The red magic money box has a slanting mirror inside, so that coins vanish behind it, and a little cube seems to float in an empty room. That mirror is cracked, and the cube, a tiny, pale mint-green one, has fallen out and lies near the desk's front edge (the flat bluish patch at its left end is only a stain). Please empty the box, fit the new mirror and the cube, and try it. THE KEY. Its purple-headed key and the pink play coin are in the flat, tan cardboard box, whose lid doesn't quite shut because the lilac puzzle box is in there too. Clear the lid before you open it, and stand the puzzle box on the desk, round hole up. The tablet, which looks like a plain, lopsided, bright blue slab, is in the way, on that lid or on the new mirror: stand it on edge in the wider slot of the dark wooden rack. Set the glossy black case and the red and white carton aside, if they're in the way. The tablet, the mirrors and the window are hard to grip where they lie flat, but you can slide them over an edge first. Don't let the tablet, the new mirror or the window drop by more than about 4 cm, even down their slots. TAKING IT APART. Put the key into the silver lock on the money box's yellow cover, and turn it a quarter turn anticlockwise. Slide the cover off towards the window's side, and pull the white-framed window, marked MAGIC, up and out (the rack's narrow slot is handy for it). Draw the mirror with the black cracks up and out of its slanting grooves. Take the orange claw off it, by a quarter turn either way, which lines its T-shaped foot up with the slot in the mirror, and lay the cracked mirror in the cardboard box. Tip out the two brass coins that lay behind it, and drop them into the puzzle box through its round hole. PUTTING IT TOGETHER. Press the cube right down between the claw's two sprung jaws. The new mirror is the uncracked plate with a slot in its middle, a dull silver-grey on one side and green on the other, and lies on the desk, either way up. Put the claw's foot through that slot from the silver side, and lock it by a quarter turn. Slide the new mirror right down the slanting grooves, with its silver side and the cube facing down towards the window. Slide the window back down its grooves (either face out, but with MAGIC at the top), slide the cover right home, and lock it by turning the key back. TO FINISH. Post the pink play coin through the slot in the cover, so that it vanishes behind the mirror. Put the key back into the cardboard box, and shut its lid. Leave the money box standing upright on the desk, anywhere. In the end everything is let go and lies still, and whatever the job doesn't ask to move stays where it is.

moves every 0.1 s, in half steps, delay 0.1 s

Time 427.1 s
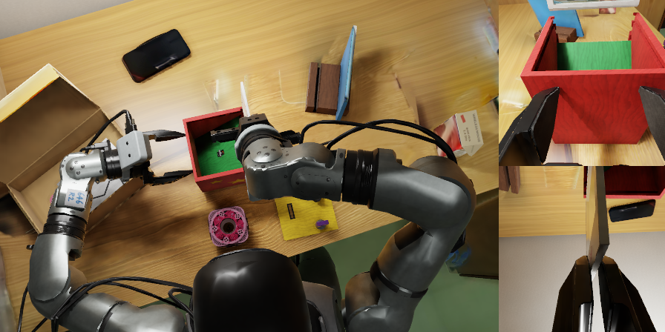C579 R500676300488581558402501479004e551631267 L474707294593527523524500403059e430682239

R498506498
R498508498
R500506498
hold
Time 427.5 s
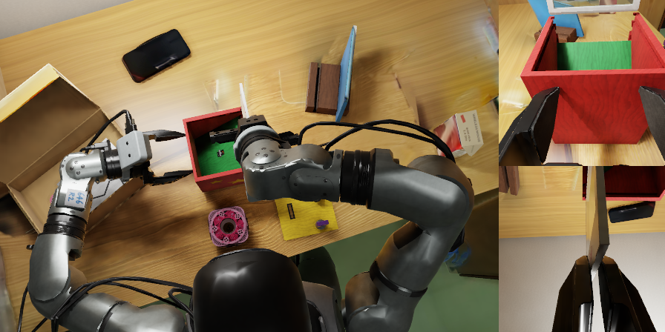C579 R500677300488581558402501479004e551632267 L474707294593527523524500403059e430682239

hold
hold
hold
hold
R500500502500498500497
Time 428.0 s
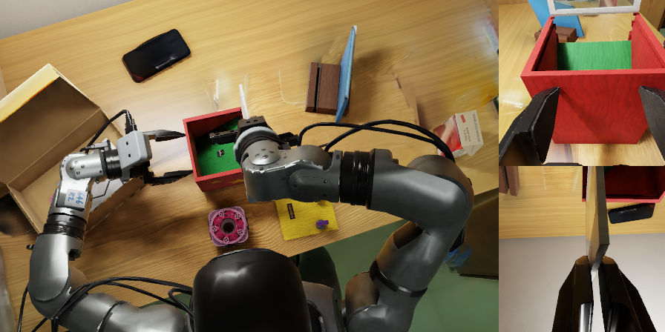C579 R500677300488581558402501478004e551632267 L474707294593527523524500403059e430682239

hold
hold
R502500502
R502502500
R500504500
